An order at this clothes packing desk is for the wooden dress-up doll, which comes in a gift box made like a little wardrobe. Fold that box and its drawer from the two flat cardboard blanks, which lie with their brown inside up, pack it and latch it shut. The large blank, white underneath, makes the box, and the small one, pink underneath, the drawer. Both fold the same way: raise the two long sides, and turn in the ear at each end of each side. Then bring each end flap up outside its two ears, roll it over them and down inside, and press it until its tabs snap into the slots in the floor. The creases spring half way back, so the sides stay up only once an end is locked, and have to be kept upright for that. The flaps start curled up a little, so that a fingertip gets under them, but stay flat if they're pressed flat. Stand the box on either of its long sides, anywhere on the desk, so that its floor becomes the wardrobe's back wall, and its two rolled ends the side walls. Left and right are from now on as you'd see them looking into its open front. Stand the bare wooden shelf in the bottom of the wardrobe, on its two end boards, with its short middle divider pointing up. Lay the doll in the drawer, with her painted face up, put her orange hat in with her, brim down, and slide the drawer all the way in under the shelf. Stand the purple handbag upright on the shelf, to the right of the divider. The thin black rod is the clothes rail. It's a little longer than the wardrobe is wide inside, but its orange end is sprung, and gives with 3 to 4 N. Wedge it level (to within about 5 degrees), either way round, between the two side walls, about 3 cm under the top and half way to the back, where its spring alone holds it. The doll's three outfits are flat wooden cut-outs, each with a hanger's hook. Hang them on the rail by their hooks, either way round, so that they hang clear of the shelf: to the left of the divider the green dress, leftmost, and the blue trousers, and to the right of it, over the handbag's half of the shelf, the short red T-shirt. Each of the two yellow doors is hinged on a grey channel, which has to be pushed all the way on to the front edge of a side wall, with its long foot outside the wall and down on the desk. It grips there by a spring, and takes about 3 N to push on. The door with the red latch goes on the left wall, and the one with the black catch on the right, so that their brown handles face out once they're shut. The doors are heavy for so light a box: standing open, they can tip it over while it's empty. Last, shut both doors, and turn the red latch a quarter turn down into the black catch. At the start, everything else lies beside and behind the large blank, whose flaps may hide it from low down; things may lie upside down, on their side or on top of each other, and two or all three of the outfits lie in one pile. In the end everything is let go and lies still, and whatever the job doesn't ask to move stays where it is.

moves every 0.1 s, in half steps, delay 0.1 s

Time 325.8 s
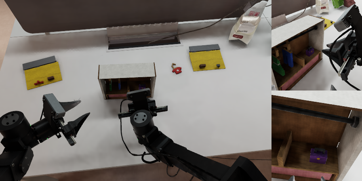C561 R504662335491534594598489513025 L460639315573519565567500425050

R568508508487490491500
R567508512487490491509
R565510515486488493508
R565510515486488493500
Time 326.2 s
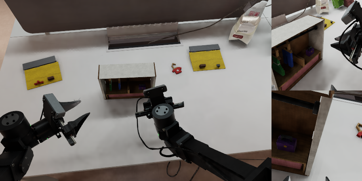C561 R518664337488543590597486520034 L460639315573519565567500425050

R562510524486488495508
R559512531484488496508
R554510536487488497500
R553510540487488499506
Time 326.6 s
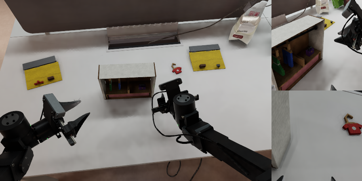C561 R532666342484552584595486526043 L460639315573519565567500425050

R550516543485486499505
R547516542485486499500
R541514550488488501500
R536514555488488503500
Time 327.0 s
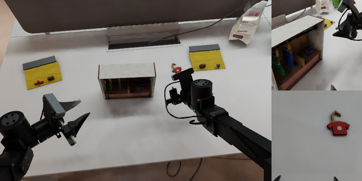C561 R541668350480558579594489532048 L460639315573519565567500425050

R529512550491488504500
R516508531493492504500
R511506526494494501500
R509504527494492501500
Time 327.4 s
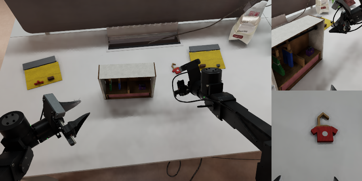C561 R549670360474562574592493538048 L460639315573519565567500425050

R513504528495494503500
R514506523497496503500
R509504518496496501500
R501502514496494501500
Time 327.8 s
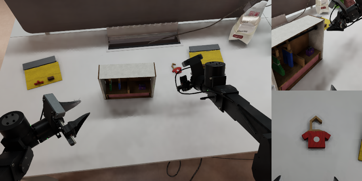C561 R552671365472563572592495539048 L460639315573519565567500425050

R503500512
R505502511
R505502513499496502500
R503500514
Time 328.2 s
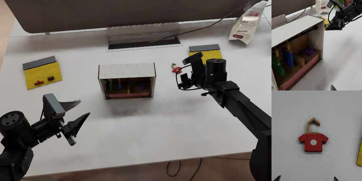C561 R552672368471565570591497541048 L460639315573519565567500425050

R500500506
R499500502
R496498501
R496498501
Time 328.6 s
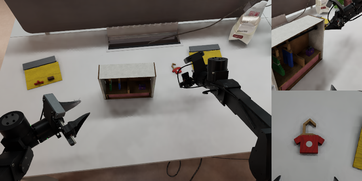C561 R554672369470565570591498542048 L460639315573519565567500425050

R496498501
R496498501
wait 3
R493520512
R487540524
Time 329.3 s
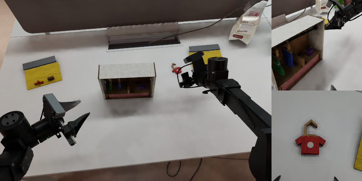C561 R553672369469565570591498542048 L460639315573519565567500425050

R484550529500498498493
R484542529500498498493
R490526525502500500495
R493520520
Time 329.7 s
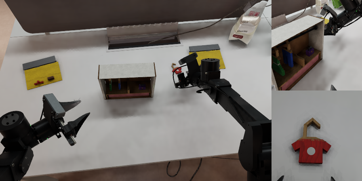C561 R550681374468566568590498544042 L460639315573519565567500425050

R492516518
R494512516
R497508511
R498508509
